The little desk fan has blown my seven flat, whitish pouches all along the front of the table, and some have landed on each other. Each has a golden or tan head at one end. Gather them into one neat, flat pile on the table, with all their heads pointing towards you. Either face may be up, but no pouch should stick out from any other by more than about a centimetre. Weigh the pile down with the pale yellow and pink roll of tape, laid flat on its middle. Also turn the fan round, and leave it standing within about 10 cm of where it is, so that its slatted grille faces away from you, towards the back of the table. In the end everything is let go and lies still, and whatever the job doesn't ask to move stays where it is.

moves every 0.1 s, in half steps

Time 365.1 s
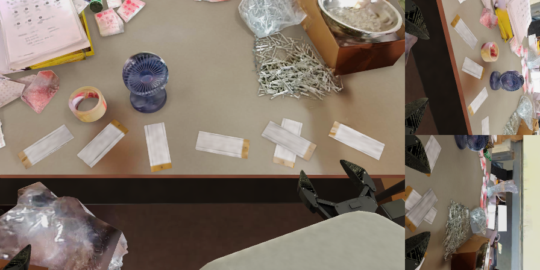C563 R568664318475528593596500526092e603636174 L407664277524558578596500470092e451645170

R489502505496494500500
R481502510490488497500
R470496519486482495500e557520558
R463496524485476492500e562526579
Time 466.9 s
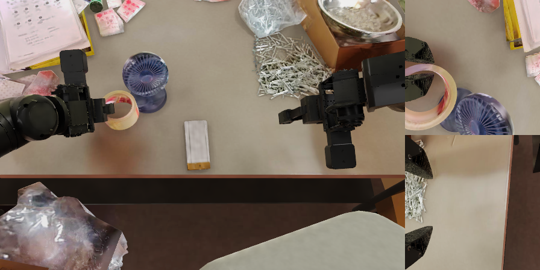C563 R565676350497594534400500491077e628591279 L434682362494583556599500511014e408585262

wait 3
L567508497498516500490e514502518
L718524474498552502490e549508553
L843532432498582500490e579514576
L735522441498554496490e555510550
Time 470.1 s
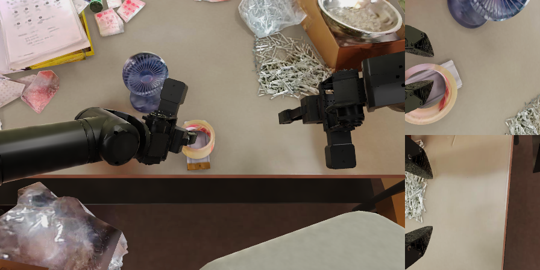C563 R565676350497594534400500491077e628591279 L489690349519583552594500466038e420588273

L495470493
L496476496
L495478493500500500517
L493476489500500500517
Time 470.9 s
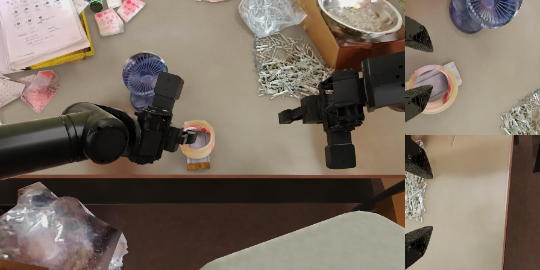C563 R565676350497594534400500491077e628591279 L487681346519583553594500466058e415583269

L494480481500500500523
L490478479500500500517
L492478481500500500506
L492482483
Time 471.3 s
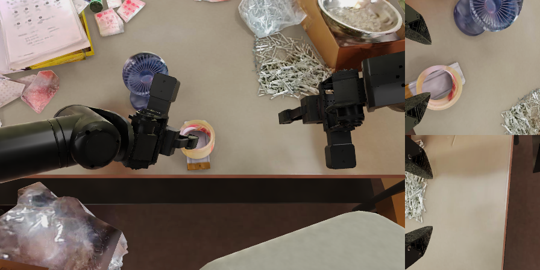C563 R565676350497594534400500491077e628591279 L486677342519583553594500466078e412581266

L494482481500500500514
L490482479500500498514
L490480479500500498511
L491486485500500500505
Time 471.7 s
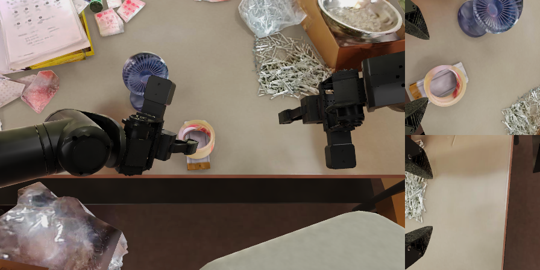C563 R565676350497594534400500491077e628591279 L485673338519583553594500466092e409580263

L497492494
L498498498
hold
hold
L496496500500502496500
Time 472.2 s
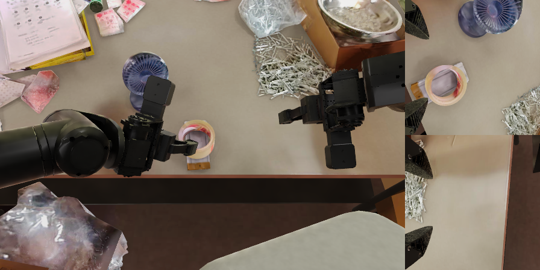C563 R565676350497594534400500491077e628591279 L484673337520583553594499465092e408580262

L494494497501506490500
L490490499504508484500
L488490499504510482500
L486490497504512480500
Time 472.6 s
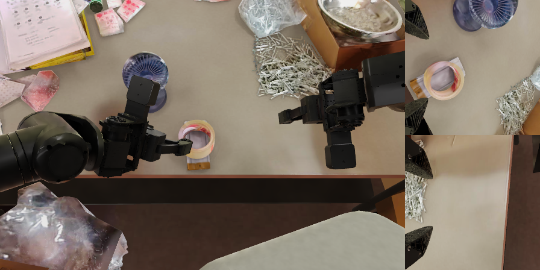C563 R565676350497594534400500491077e628591279 L484670337534578553590489458092e403581256

L484490496504514478500
L484494496504512482500
L484500498501508488500
L490502499501504494500
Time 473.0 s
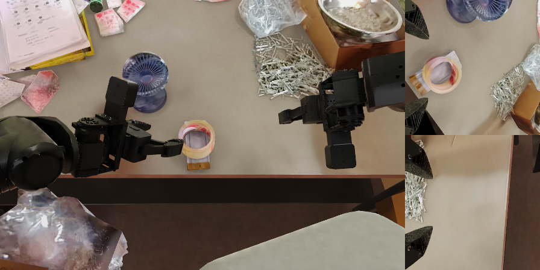C563 R565676350497594534400500491077e628591279 L482668337547572551584481450092e399582249

L492504501
L498504498
hold
hold
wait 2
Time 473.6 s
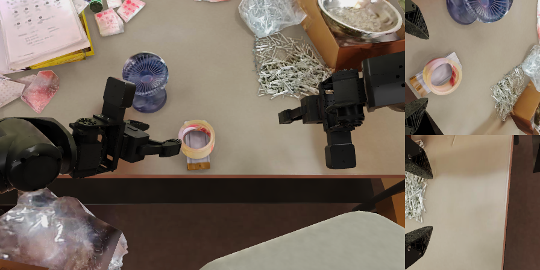C563 R565676350497594534400500491077e628591279 L481668337547572551584480450092e399583249

hold
L499498510e502502502
L497492534506502497500e505506509
L491480569515502495500e509514515
L482474597519502496500e514522521
